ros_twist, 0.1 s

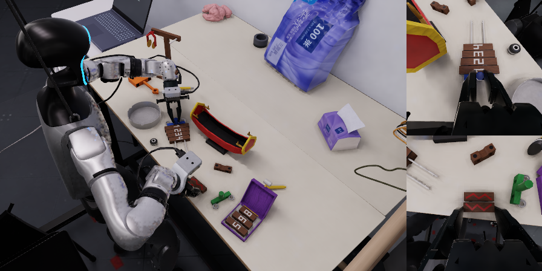R 220 -170 25, 55 15 -82, 26 -97 0, 55. L 297 87 32, -21 -65 -73, -95 31 0, 14. Camera -8 -657 851, 32 58 -75, 88 -48 0

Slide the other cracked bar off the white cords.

right_twist: {linear: {x: 0.000, y: -0.003, z: -0.009}, angular: {x: 0.00, y: 0.00, z: 0.00}}
right_gripper: {position: 0.042}
left_twist: {linear: {x: 0.000, y: 0.000, z: 0.000}, angular: {x: 0.00, y: 0.00, z: 0.00}}
left_gripper: {position: 0.000}
